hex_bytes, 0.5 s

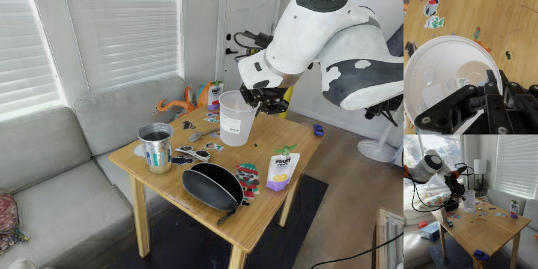R 157 283 588, -7 82 57, 88 32 -36, 9. Camera 441, 1 53 85, 100 -1 0

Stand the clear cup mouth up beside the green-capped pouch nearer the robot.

767A808707F07D6700E53
